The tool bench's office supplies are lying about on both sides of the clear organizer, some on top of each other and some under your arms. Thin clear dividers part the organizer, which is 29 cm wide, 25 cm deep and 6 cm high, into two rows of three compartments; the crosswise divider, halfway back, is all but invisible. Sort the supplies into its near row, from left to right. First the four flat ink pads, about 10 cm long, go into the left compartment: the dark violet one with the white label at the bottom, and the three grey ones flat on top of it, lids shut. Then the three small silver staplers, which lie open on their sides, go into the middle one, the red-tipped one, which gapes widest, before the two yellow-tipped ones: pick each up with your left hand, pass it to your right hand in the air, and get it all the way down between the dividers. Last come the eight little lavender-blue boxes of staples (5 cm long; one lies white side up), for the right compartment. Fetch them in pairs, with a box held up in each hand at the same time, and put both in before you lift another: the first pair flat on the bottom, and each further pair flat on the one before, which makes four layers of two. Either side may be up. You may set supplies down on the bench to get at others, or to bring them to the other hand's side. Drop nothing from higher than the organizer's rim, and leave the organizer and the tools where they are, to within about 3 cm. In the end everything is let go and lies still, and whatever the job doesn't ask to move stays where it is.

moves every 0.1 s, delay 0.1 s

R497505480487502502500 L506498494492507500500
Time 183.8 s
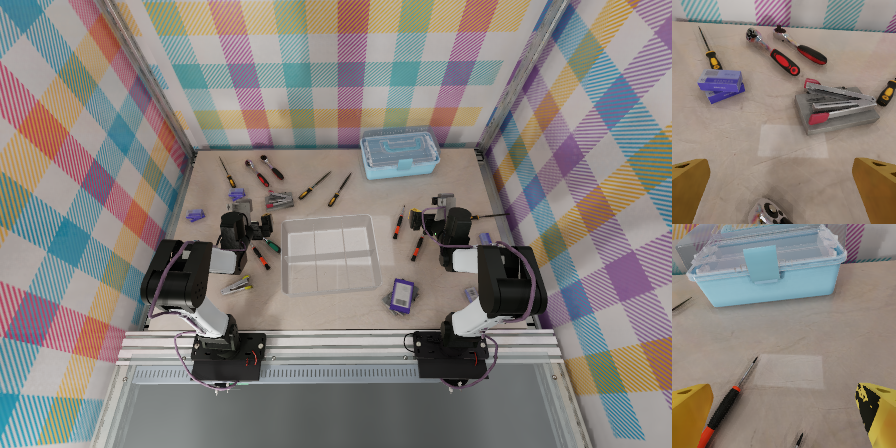C558 R570715393487541590599508510093 L429720391503547588600493501093

R495510461474503503500 L512496487484513500500
R488501435468504506495 L521496490477526500500
R482492419466504508495 L526495497475537500500
R479492412467505511493 L524501500473542502493
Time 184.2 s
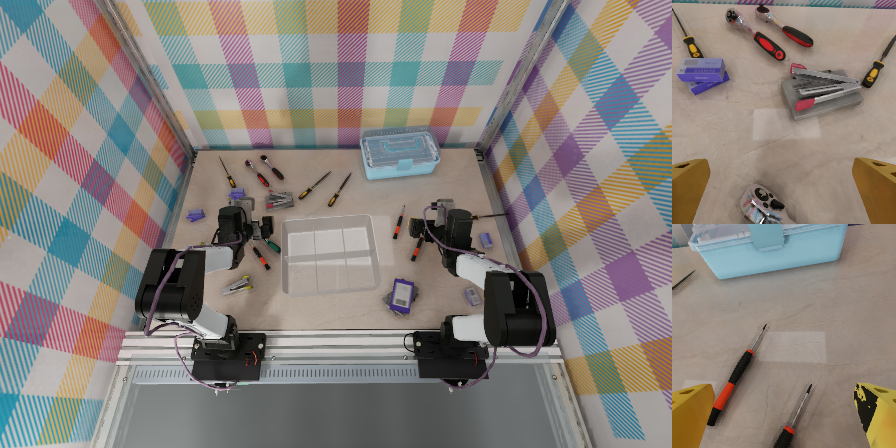C558 R567714381485557581599513509090 L432718391513558580599492490093

R479497410467507512495 L524509495471544505493
R481504409466509513494 L525513491470545509493
R482504410467511514500 L525511489471546511500
R483499415470513515494 L521507491474546515495
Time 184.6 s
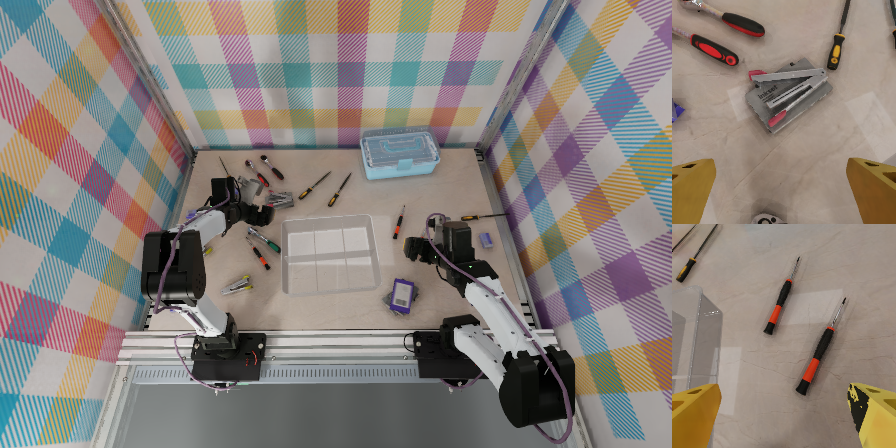C558 R556710353476575562596529502081 L437716398535578553587494452084

R483495420474515516495 L517506490475546518500
R483505429477514516494 L514506490477547521495
R484517437480513515500 L514506489478548524500
R488522454485508511500 L512506490481547526495
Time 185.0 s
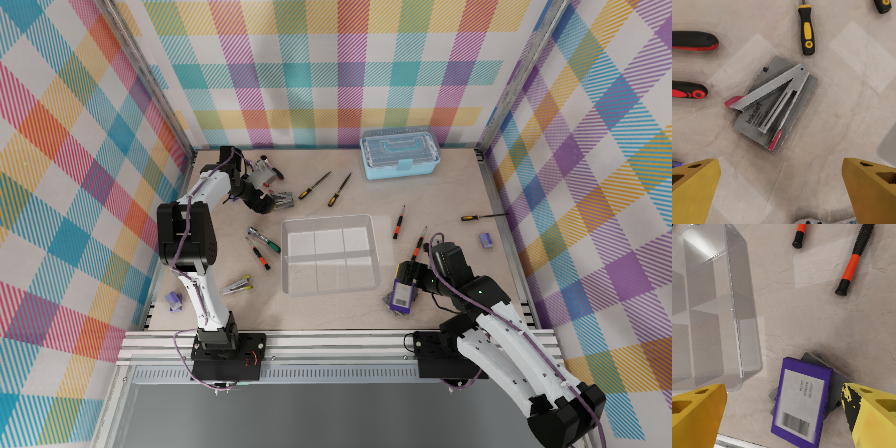C558 R547708333464580549590544495074 L440715405535589529566499425079

R491525466489503507500 L509505491484547527500
R500517483493505503500 L508504494488544526500
R503506494497506502500 L508503498491541524500
R505502500499506500500 L509503500494531517500
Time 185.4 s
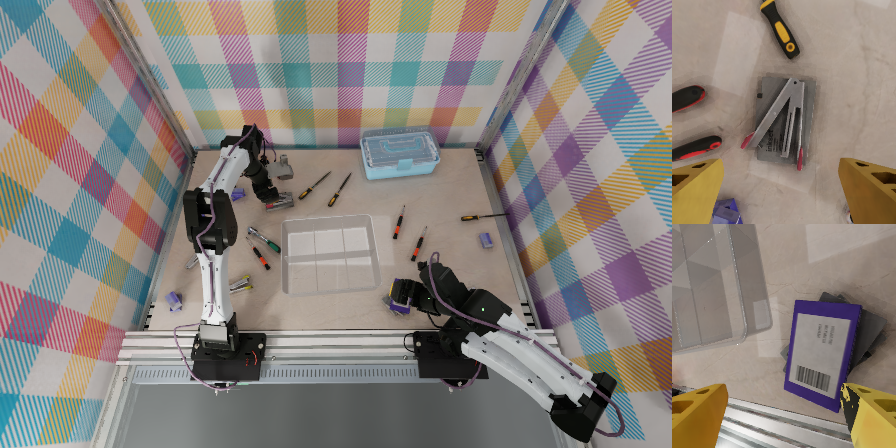C558 R542714323456581540585551490073 L446714414519597514524509403075

R506502500500505499500 L509502502497521511500
R506502500500503499500 L504504493495513507500
R505502500 L500505488494508505500
R505502500 L499506485493505504500
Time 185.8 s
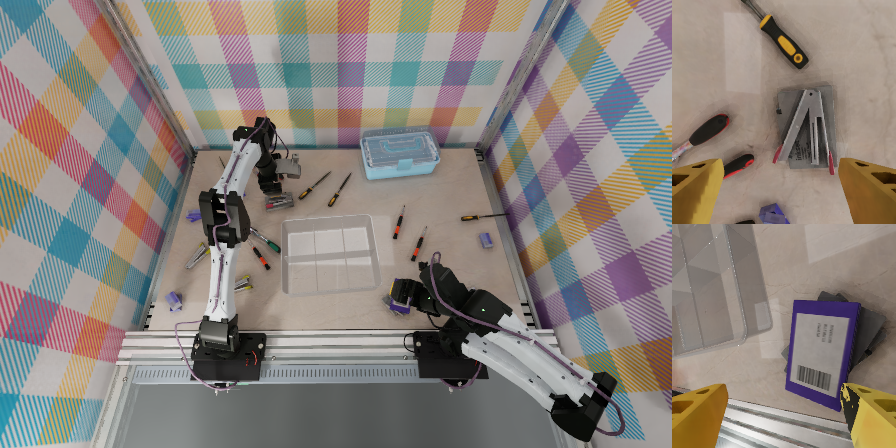C558 R542714323457580541585552489073 L448713418514598515508514401075

R504503499 L500506486493504503500
R503502499 L500506486493504503500
R502501500 L500506487493503502500
L501506488494503502500
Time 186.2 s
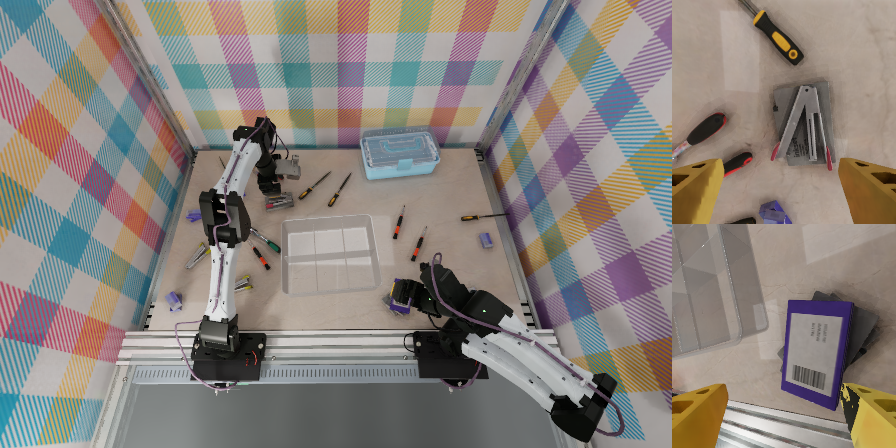C558 R543714322458581541585551487073 L448714417513598513506512401075

L501504491496502501500
L500502494
L500501497
L499501498
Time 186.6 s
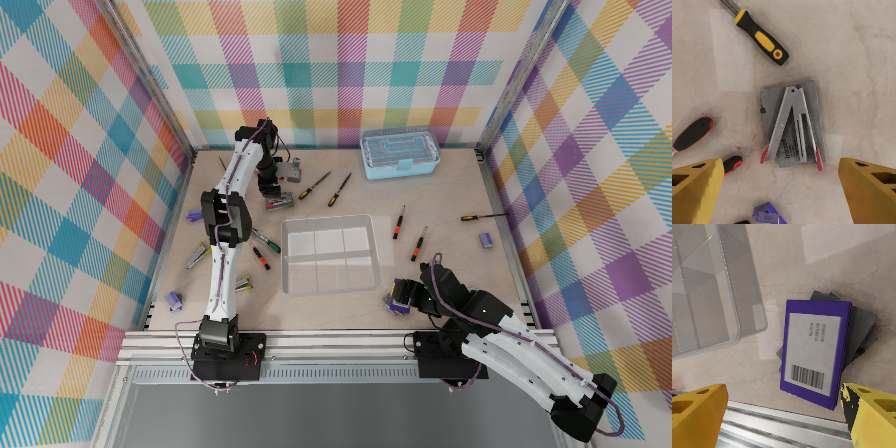C558 R543715322458581541585550487073 L448715415512599509504509400075

L499501498
hold
hold
L500498501
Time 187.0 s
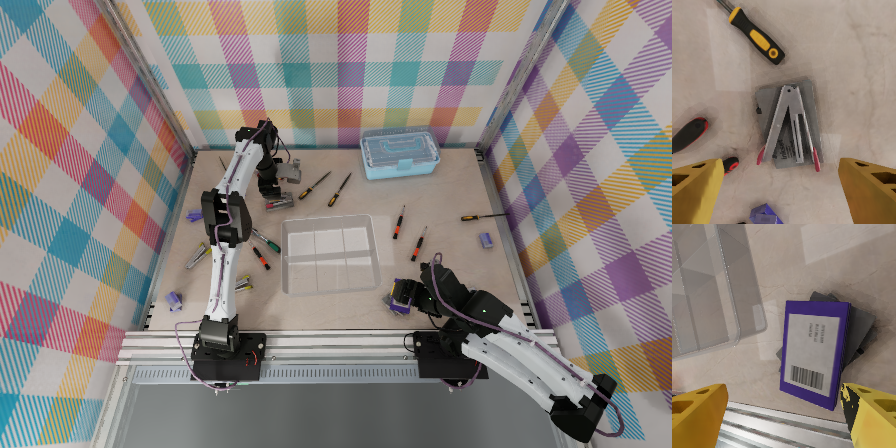C558 R544715323458581541585550487073 L448716415511599508504507400075

L500497501
L500496502
L500497502
L500495502
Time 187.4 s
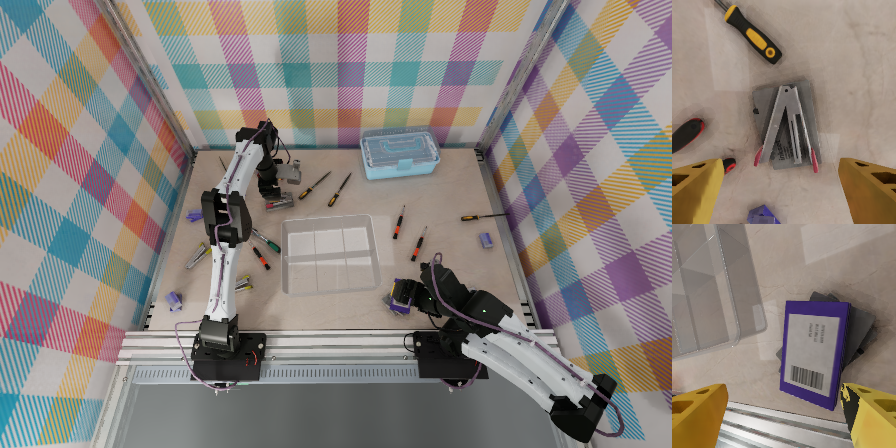C558 R544715323458581541585550487073 L448716414511599507504507400075

L500495502
R499498504500503496500 L498506501500500502500
R500497508500507493500 L496517501498500505500
R499501508499508487500 L496528501496500506500
R497499509499509485500 L498538502495500507500
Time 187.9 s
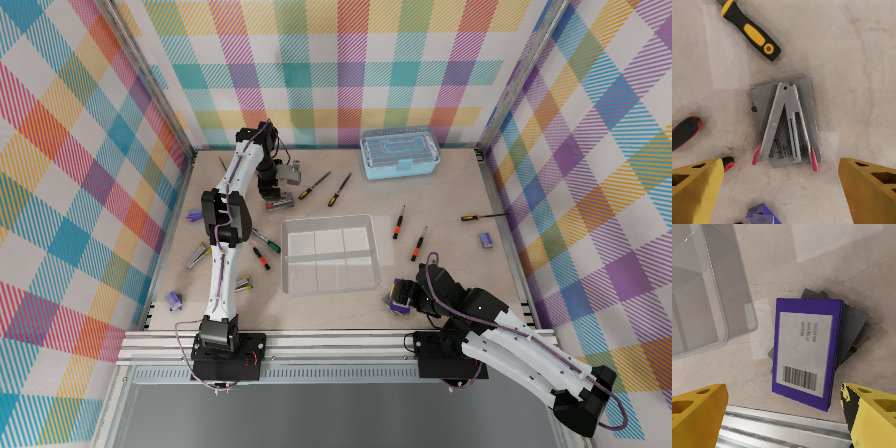C558 R544718322467586538590541484073 L447717414509599507504507400075

R495499508499508484500 L501541502495500505500
R495501508498508484500 L503539503495500503500
R495502507498507486500 L502532502496500502500
R494503506498505488500 L501528501495500501500
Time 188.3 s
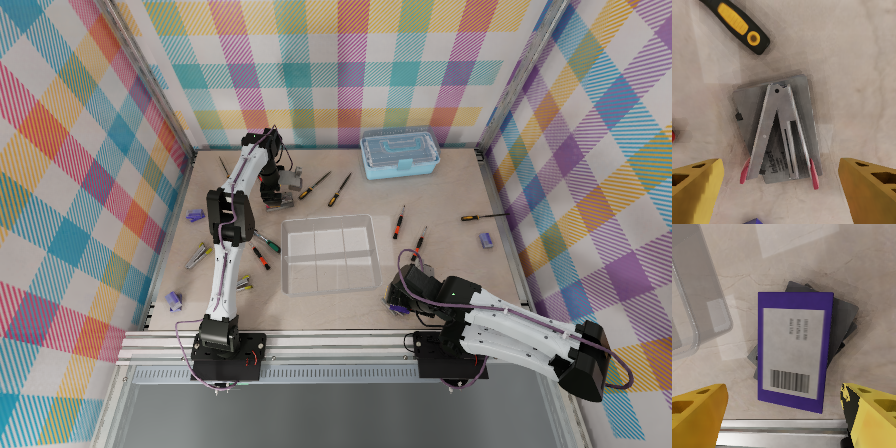C558 R543721322484593532595523480073 L447724413505600502503501400075

R490504506497503493500 L501522502497500501500
R486505506496501498500 L501516503
R489506506496501498500 L501511502
R492507504496500497500 L501509502
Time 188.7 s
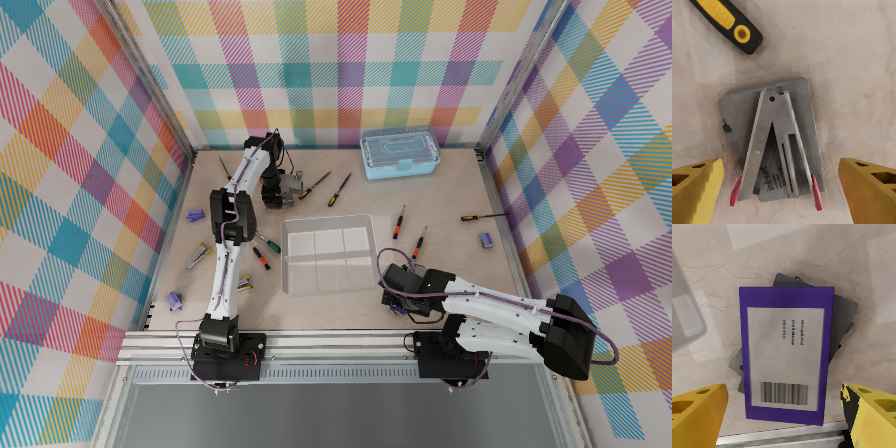C558 R542726322498597525597508477073 L447728413505600499503499400075

R499508501495501494500 L501509502
R503508499496501492500 L501509502
R502504499497500495500 L501509502
L501507502
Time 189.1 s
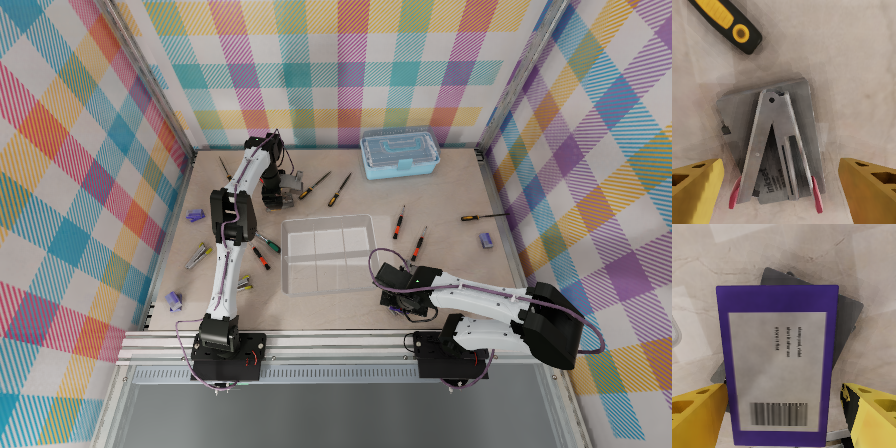C558 R543730322504598521597501476073 L447729413505600498503498400075

L501503503
L502499503
L501498503
hold
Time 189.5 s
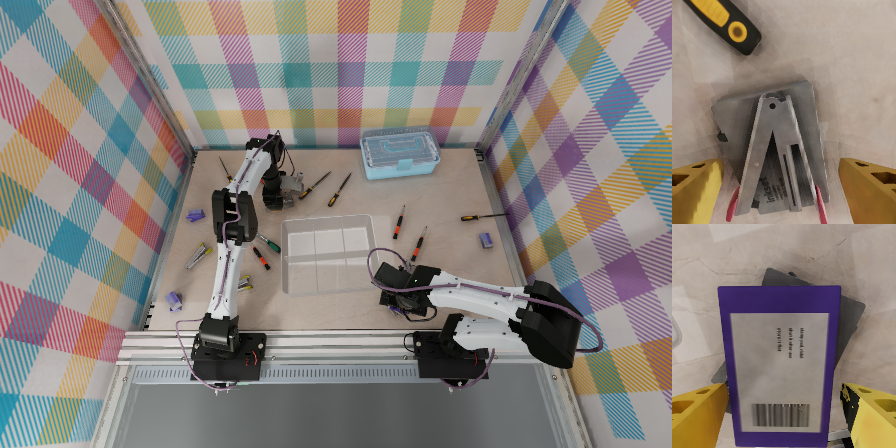C558 R543730322505598520597500476073 L447731413504600498502498400075

hold
hold
hold
hold
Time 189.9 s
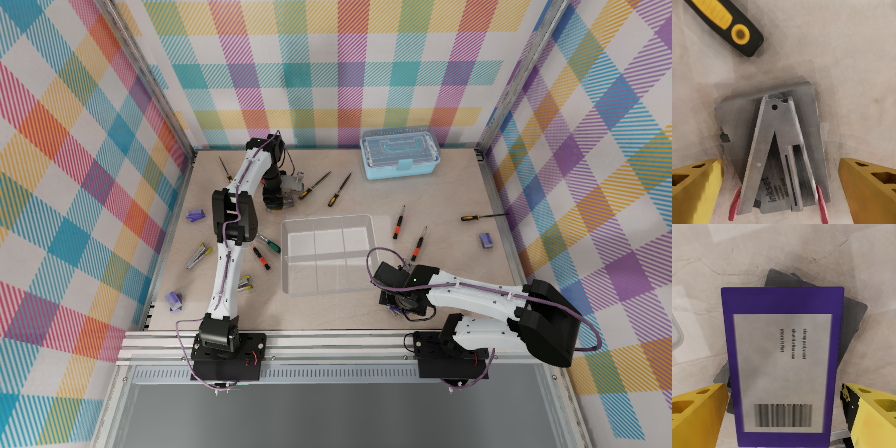C558 R543730322505598520597500476073 L447731414504600498502498400075

R501498499 L500500500500499500460
R501497500 L500500500500499500460
R501497500 L500500500500500500468
R501498500 L500500499500500500485
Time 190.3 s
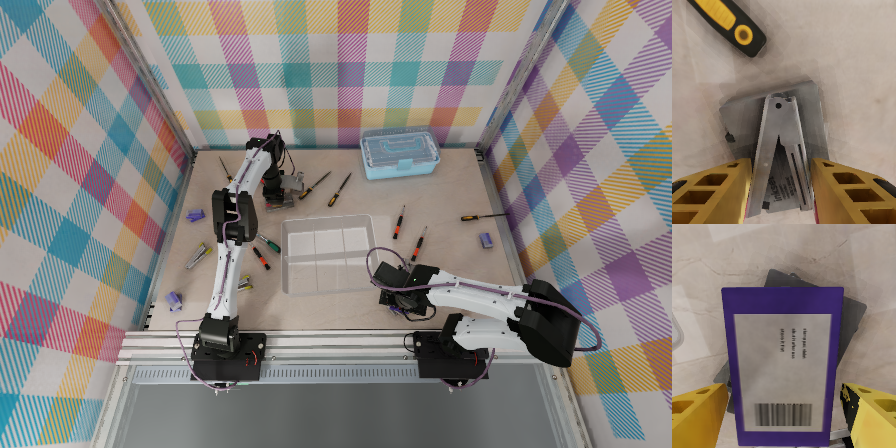C558 R543729322505598520597500476073 L447731414504600499502499400038

R501499499500500499472 L500500499499500500486
R501499499500500499472 L500500499499500500486
R501499500500500500486 L499484498502500500490
R500499500500500500489 L497468496505501499490
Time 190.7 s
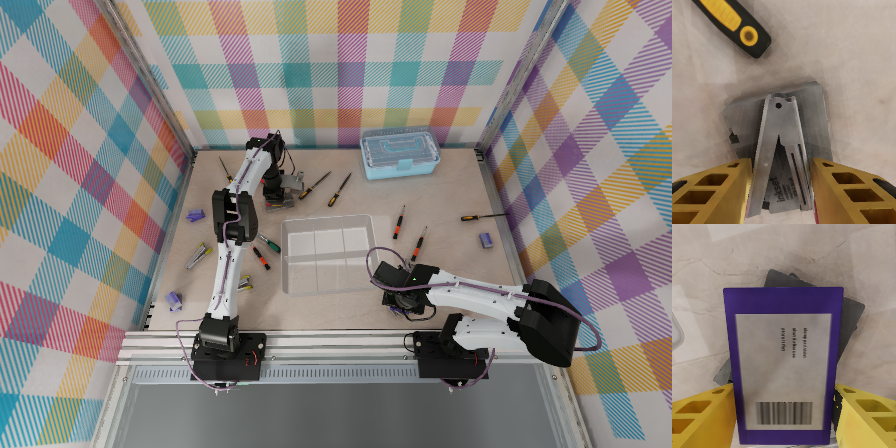C558 R543729322506598520597499476056 L447731415504600499502499400038

R502499499500500499489 L481448494511501499490
R504498498500501499489 L465428495518501499490
R508497498504501500490 L444430489521502499490
R512495498507502501490 L425444485521502501490
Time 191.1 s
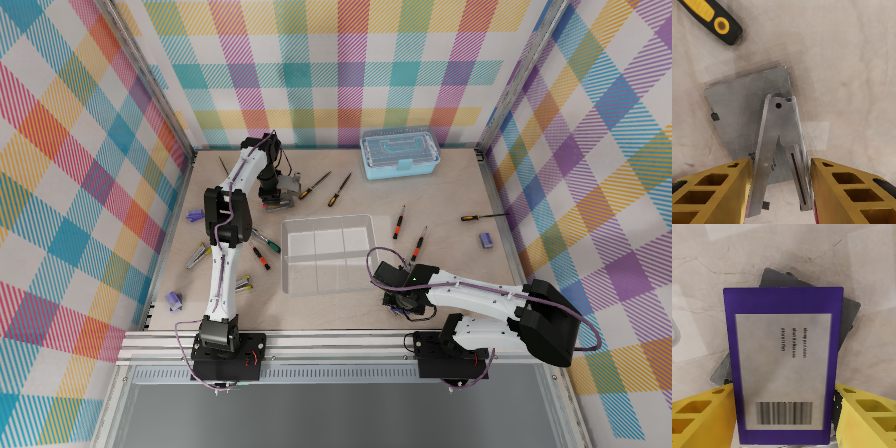C558 R544729322506598519597498476056 L441720409505600505502505400038

R516493497508502501490 L420469477514502502490
R521494494507502499490 L427487475510503502490
R515476496507503500490 L448493481507504502490
R506455500508503503490 L463492485505503502490
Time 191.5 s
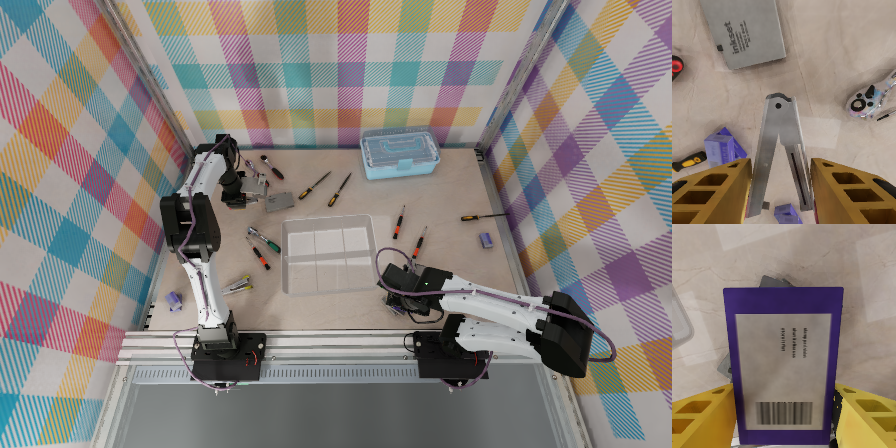C558 R546724321502597526597504476056 L416716399503599510506510401038

R472448510508499506490 L481485495507503501490
R442450519507496507490 L491483499507503501490
R419473519503490504490 L497483500506503501490
R409493517499487501490 L499483500506503501490
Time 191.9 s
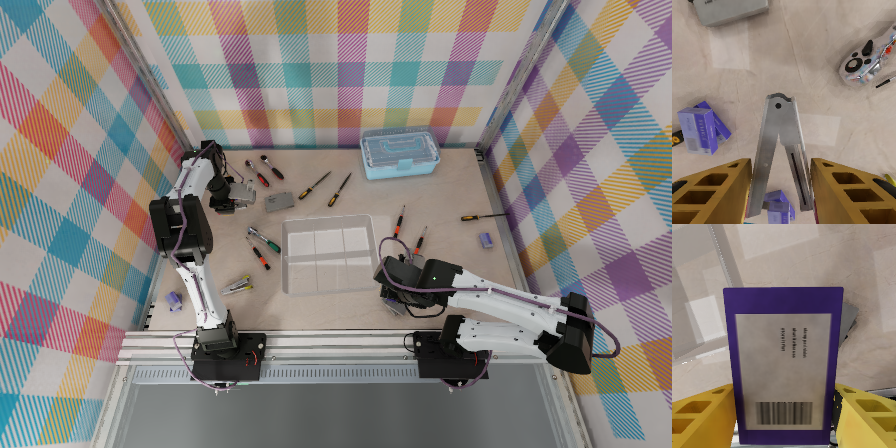C558 R532708324495595530598510482056 L412717398503599511505511401038

R409501514498486500490 L498484500505503500490
R408498513498486502490 L497484500505502500490
R411497511497485501490 L499485500505502500490
R416501509496485498490 L500490500503501500490
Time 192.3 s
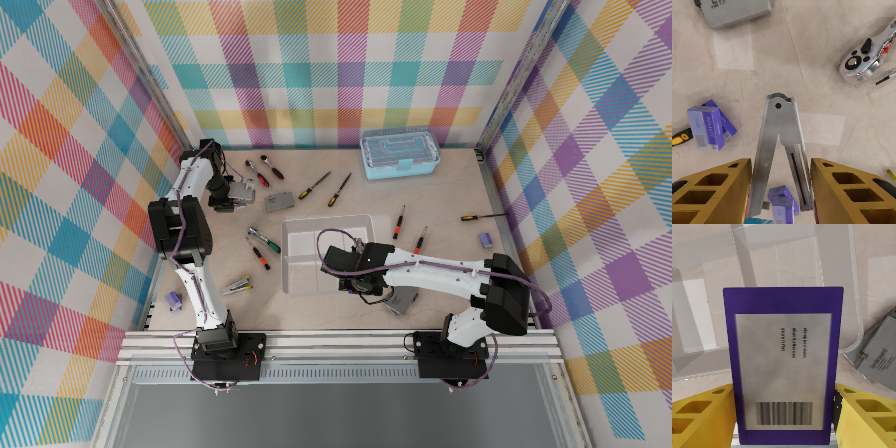C558 R504709330497597526600504495056 L412713398502599515503514401038

R418507510497486499490 L500497499
R421512510498487499490 L500502500
R437515509499490501490 L500503500
R451516508499493503490 L500503500
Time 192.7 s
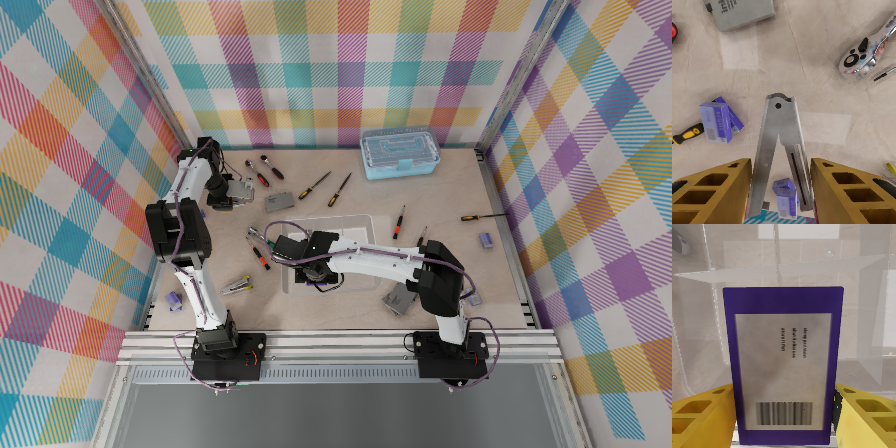C558 R479710336494597525600505505056 L412712398502599516502516401038

R474512502499496502490 L500503500
R485506499499497502490 L500503500
R491504497 L500503500
R492503497 L500503500
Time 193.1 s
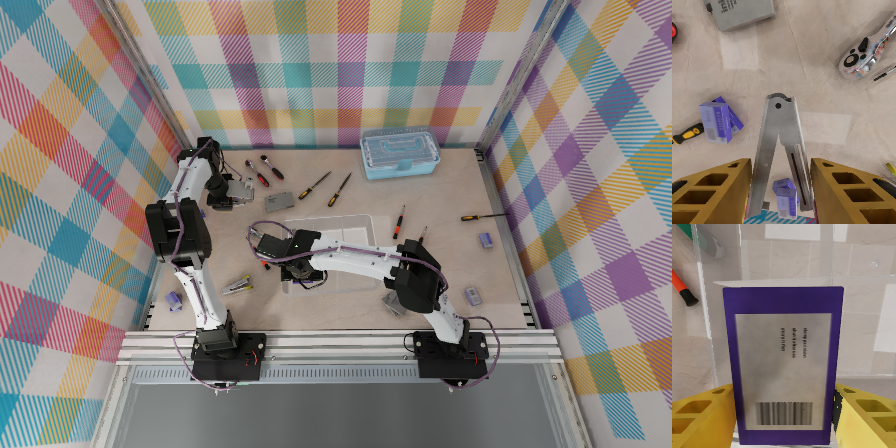C558 R472713338493597525600505508056 L411712398502599516502516401038

R493504497 L500503500
R493504497 L500503500
R493504497 L501503500
R494503498 L501502500
R495502498 L501502500
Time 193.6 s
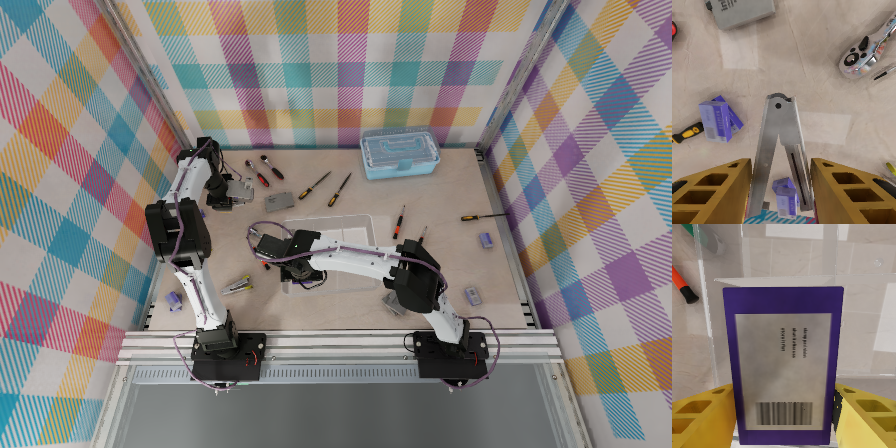C558 R471714337493597524599505509056 L411712398502599516502516401038

R496500499 L501502500
R497500500 L501502500
R498500501 L500502500
R498500501 L500502500
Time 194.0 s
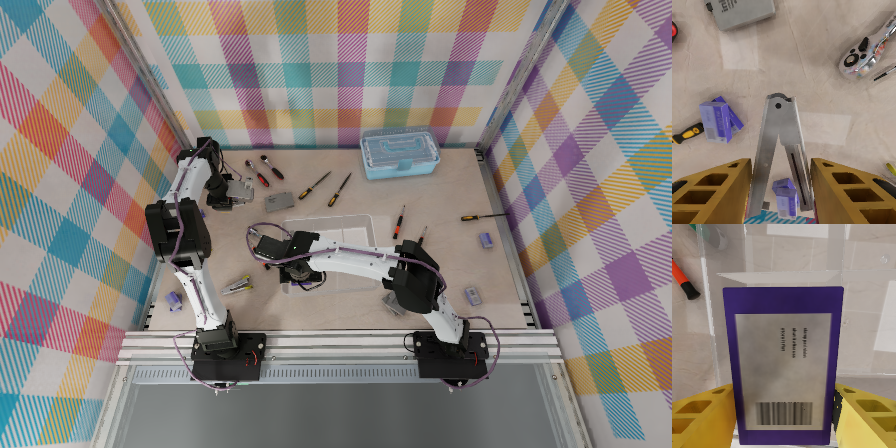C558 R470714337492597523599506510056 L411712398503599516502516401038

L500502500
hold
hold
hold
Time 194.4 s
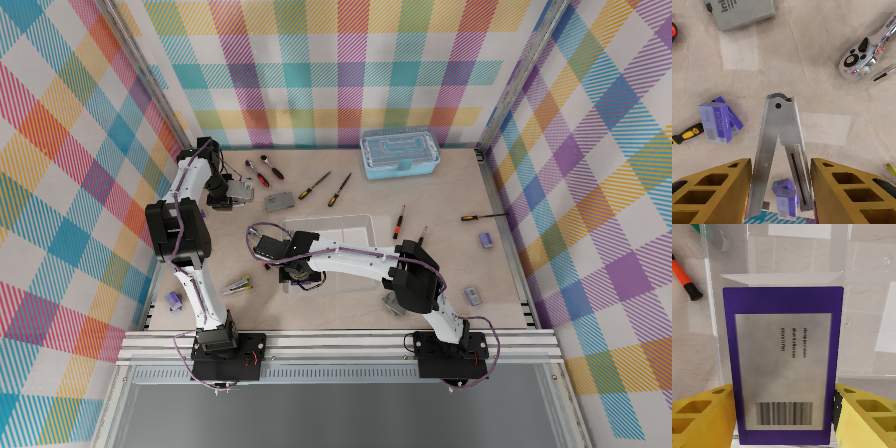C558 R470714337492597524599506510056 L411712398503599516502516401038

hold
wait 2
R499508502499501498490 L500512500497500500490
R497517504499501497490 L499525500495500500490
R498524504498501495490 L499535501493500499490
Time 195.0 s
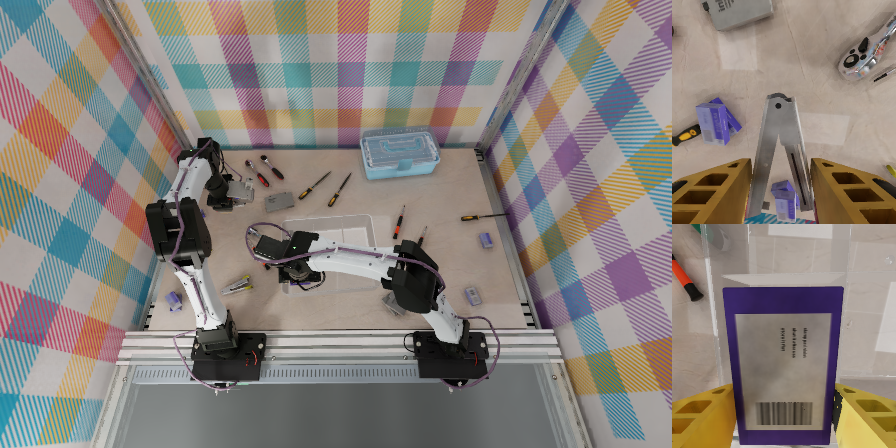C558 R469715337492597523599506510056 L411714398503599514502514401038

R500528503497501494490 L498538502492500500490
R501523501498500495490 L498533504493500500490
R501519500498500495490 L497528506495500500490
R502510500499500497490 L498519506497500501490
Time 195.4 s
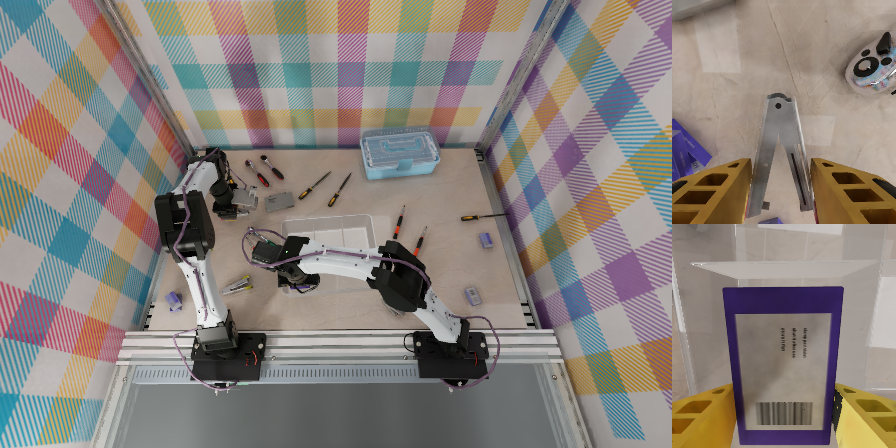C558 R469724337498598521600500510056 L411727397504600504503504400038

R502505501 L498512506498500501490
R504505500499500498514 L499508504499500500490
R504505500499500498506 L499508502498500500490
R504505502 L499504502
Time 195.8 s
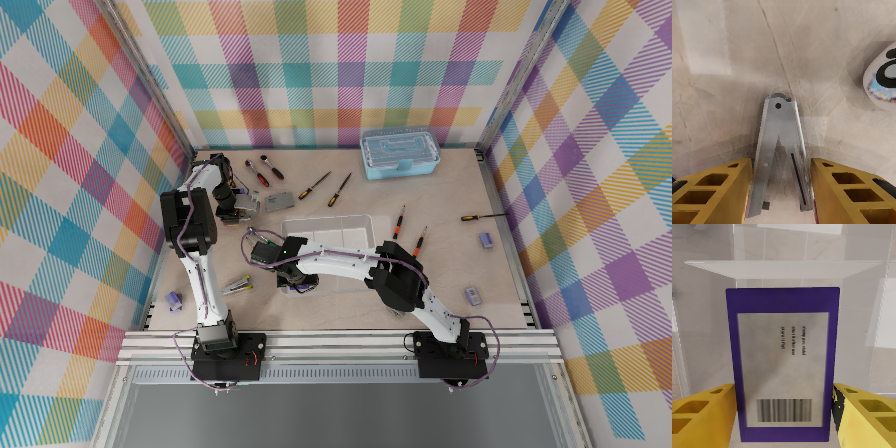C558 R468724338498598521599500510062 L411734397505600499503499400038

R506506504499502498500 L499502502
R507496504500502500500 L499502501499500500528
R509487502501501501500 L499502500499500500528
R510474500502503504500 L499503503499500501519
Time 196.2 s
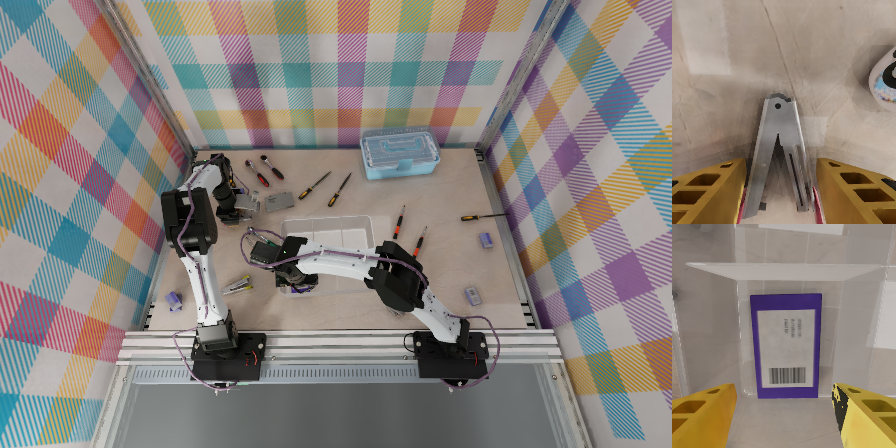C558 R467724338497598521599500510062 L411735397505600498503498400064

R512460499502504508500 L498501507
R528448498500510513500 L499485500502498502500
R541440498498516518500 L501469491503497502500
R562453496493521516500 L515447494505493504505
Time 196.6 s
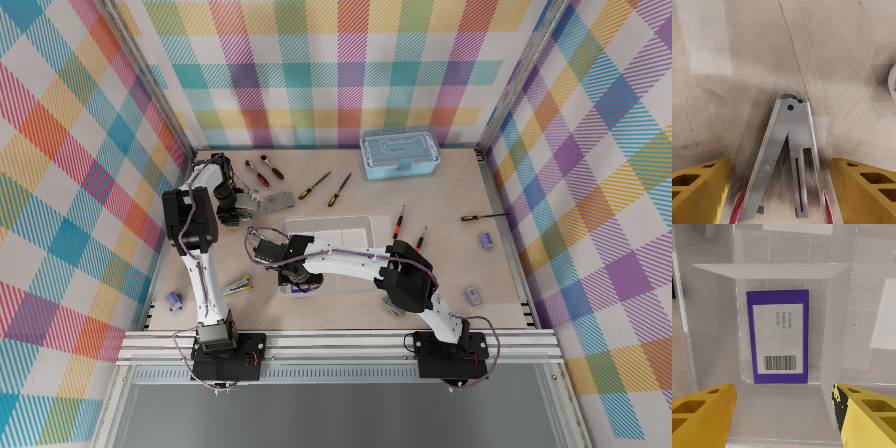C558 R474715336492597521600507507062 L411735399505600499503499400064

R574471496490524512500 L528424501509489506505
R582489493487524507505 L549435510505486507511
R584497489486523505505 L567456516500485507508
R586498483485520504505 L572479517496486505511
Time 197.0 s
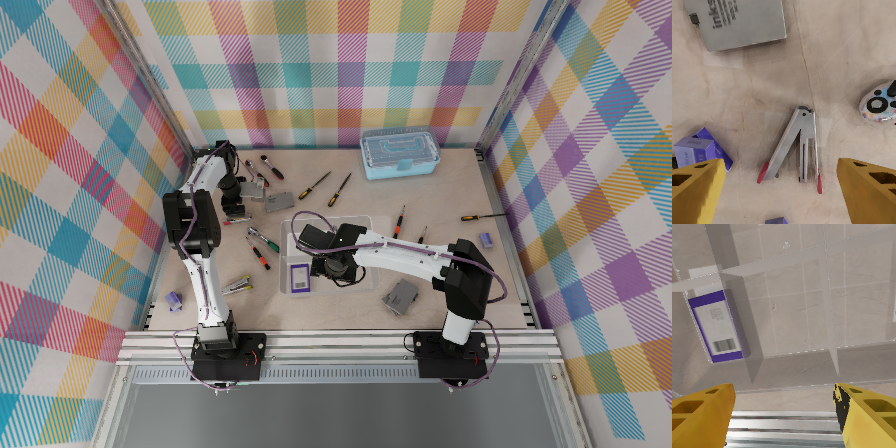C558 R496709335489598515598513487065 L421720403502600508511508401075

R590496480485519504500 L566499513492486503508
R587496481486517506500 L547507511493490502508
R585499480487516506500 L533500513498493501500
R574510485490514507500 L515493505500496501500
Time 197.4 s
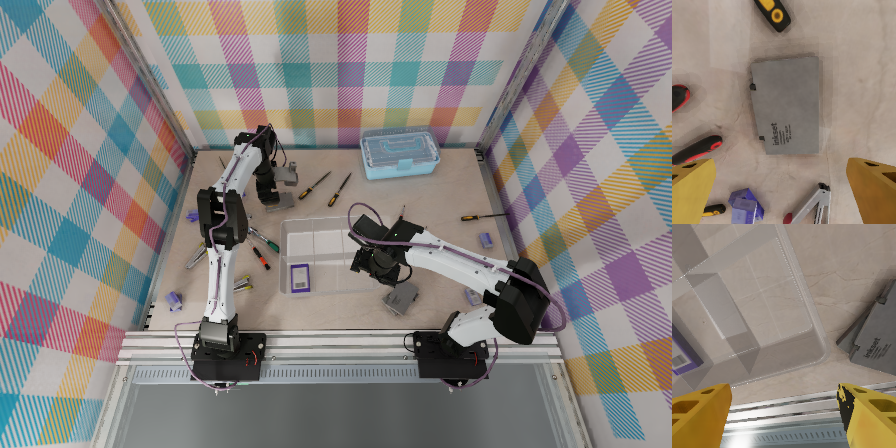C558 R523708334485599507592516463068 L444719414503600509518508402086

R564520488493512508500 L505491498499497502500
R549525486493509505505 L500494492497498503500
R536523485494507502505 L500495492498499503500
R517513488496502502500 L500497493498499503500
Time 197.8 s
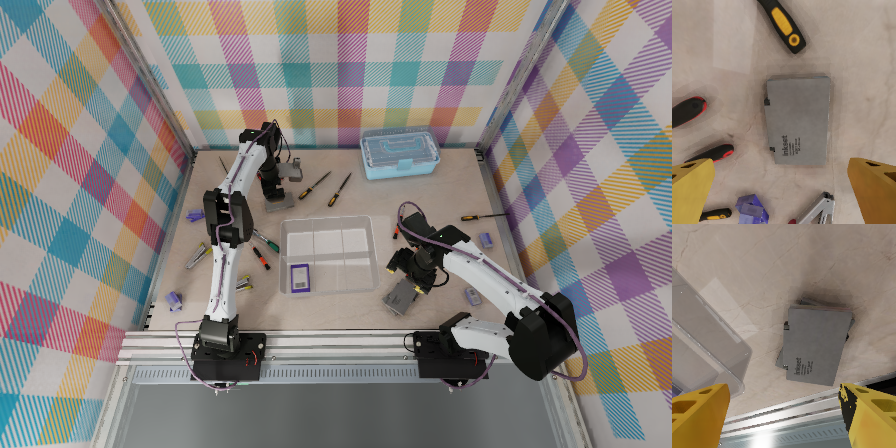C558 R544714333482598503582516445072 L447717416504599511521510403087

R507506490498500502500 L500498493498499503500
R503502493 L500498493498499503500
R502502493 L500498495
R502502493 L500498497
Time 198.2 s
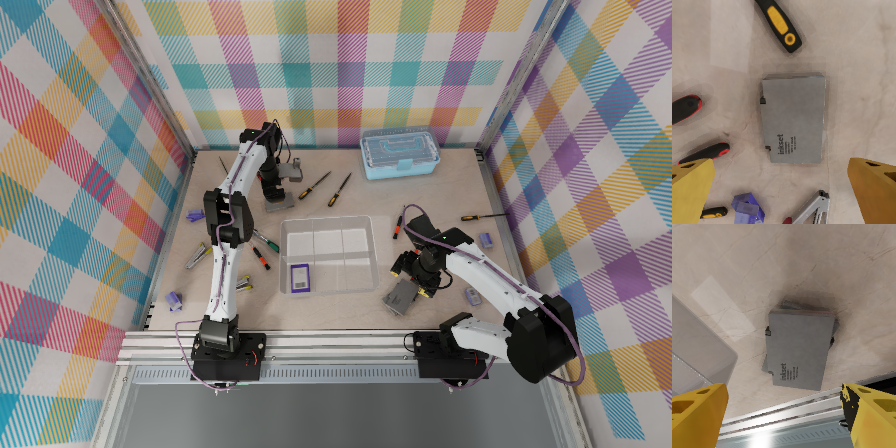C558 R547716332483598501582515445073 L447717415503600509522508403087

R503502493 L500497499
R502501494 L499497500
R502500496 L499497500
R501500497 L500497501
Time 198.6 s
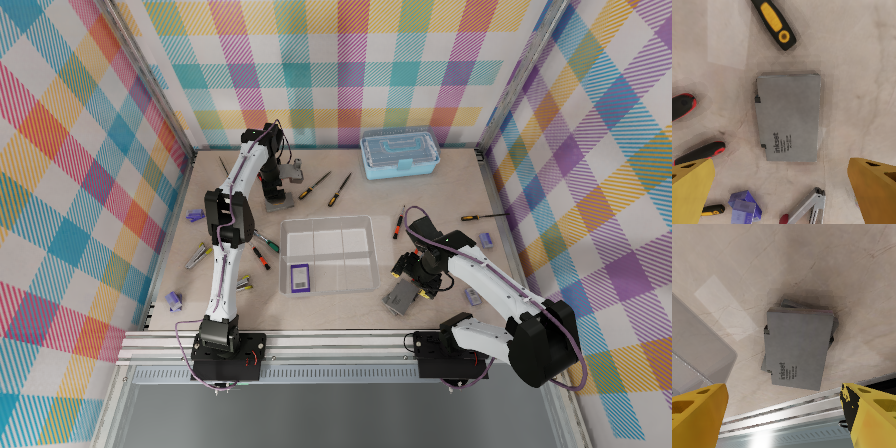C558 R547716331481598501582517445073 L447717414501600508522507403087

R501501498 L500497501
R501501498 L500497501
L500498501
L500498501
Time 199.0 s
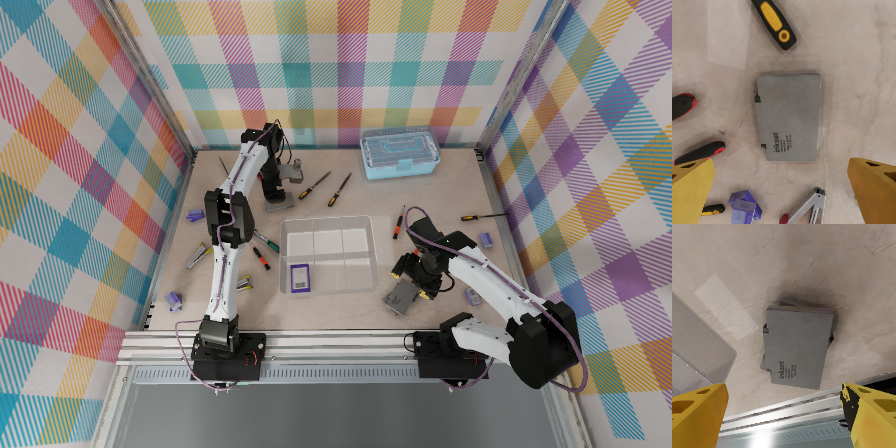C558 R547716330480598501582517445073 L447717414501600508522507403087

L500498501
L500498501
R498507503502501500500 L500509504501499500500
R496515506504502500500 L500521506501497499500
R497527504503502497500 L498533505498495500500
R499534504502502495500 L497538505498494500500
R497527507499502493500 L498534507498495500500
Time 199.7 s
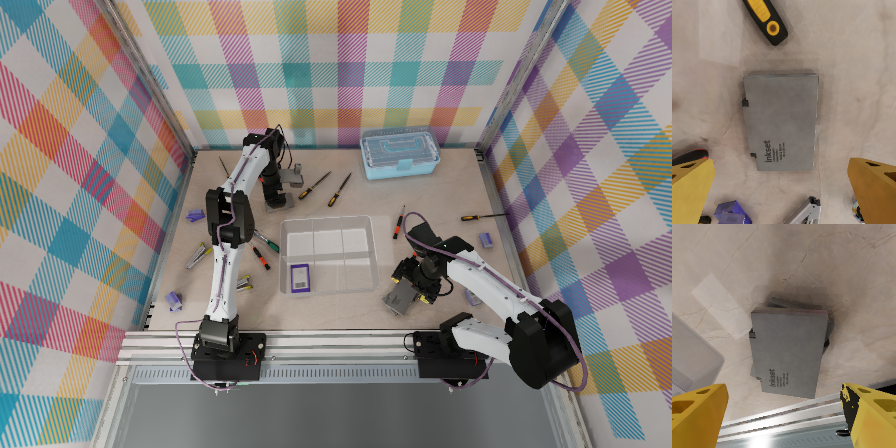C558 R547723328481598499582515445073 L447722413501600505524505403087

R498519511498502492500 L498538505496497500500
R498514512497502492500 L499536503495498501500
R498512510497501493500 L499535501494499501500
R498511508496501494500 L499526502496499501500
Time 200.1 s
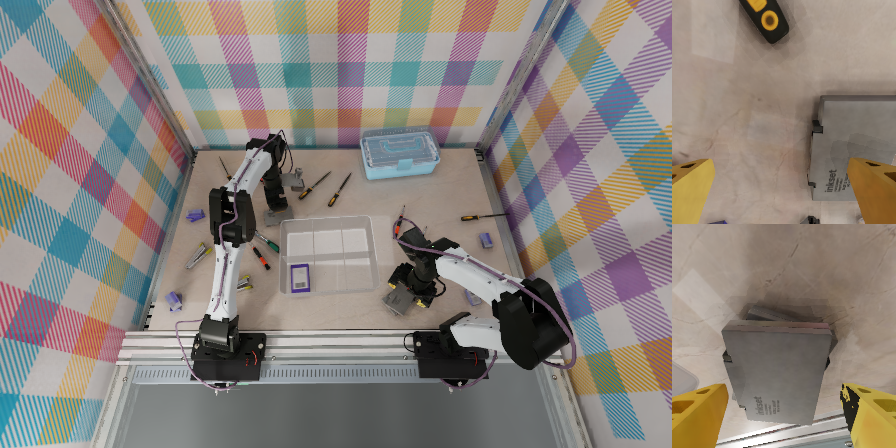C558 R547730327487599490583505444073 L446730412500600500526500403087

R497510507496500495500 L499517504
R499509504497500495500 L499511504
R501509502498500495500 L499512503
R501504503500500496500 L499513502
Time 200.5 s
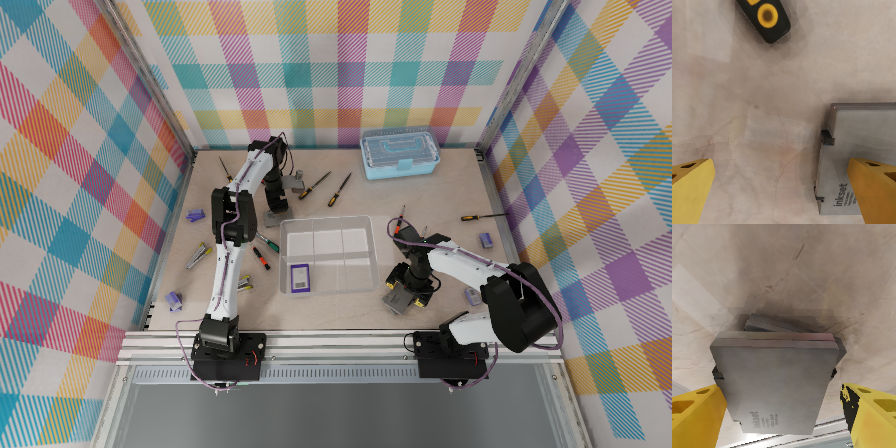C558 R546732328489598486583502444073 L447731412500600499526500403087

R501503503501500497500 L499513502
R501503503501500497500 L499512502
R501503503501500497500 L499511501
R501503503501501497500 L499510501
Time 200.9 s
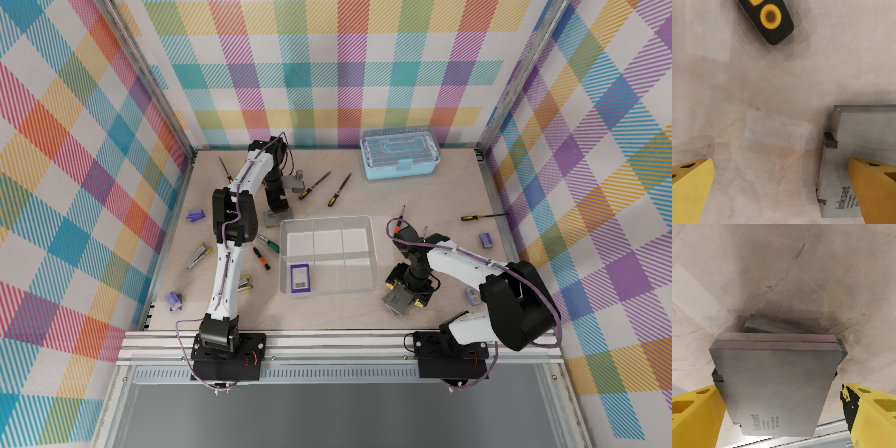C558 R546732328489598486583501445073 L447732413499600499526499404087

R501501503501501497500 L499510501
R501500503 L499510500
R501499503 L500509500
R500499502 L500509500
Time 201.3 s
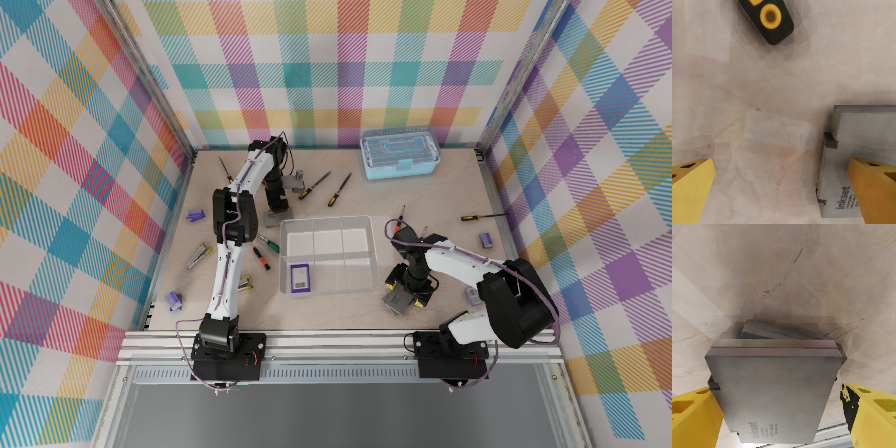C558 R547733328492599486583499444073 L447732413499600499526499404087

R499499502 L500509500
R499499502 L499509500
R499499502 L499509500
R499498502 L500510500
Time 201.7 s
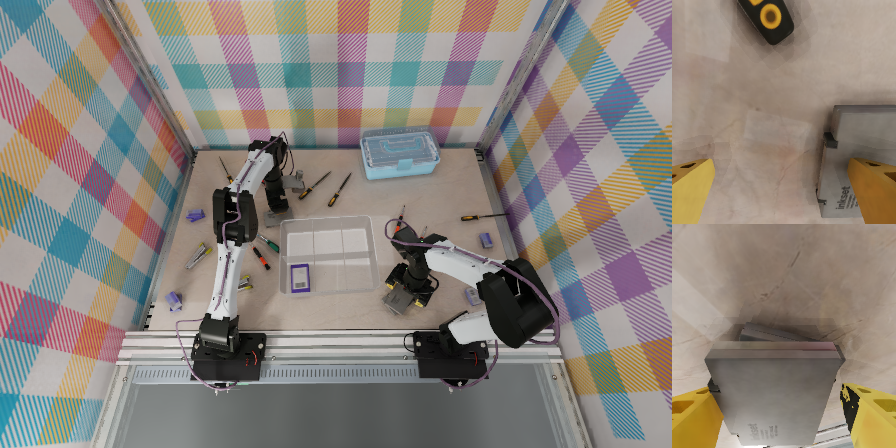C558 R547733328492599487583499444073 L447732413499600499526499404087

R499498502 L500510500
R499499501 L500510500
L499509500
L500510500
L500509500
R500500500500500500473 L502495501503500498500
